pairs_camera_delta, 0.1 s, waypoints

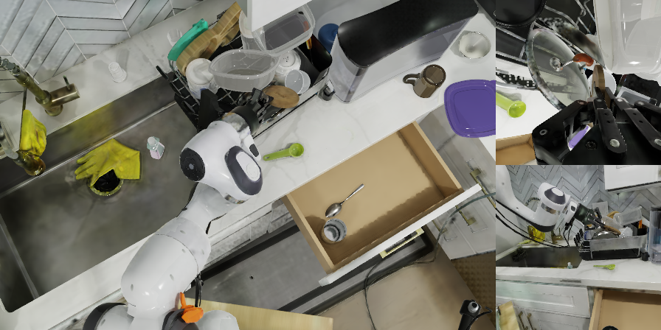R 50 -158 1343, 47 -45 76, 18 -79 -59, 9. Camera 1692, 0 -25 -97

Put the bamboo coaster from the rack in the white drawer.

position x=+14 y=+23 z=-23 rotation rx=-0.9 ry=-0.4 rz=+0.0 grip=-9
